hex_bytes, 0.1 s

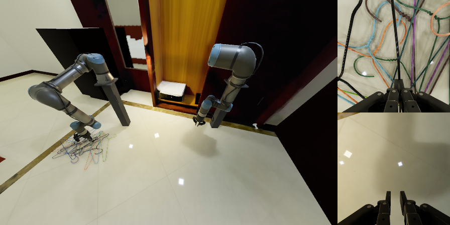R 302 782 650, -3 99 11, 84 8 -54, 20. L -919 1028 600, 0 100 0, -76 0 65, 3. Camera 1075, 0 68 73, 100 0 0

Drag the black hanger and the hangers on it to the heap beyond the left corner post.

800800800800800800C547FD80279F800800800B29
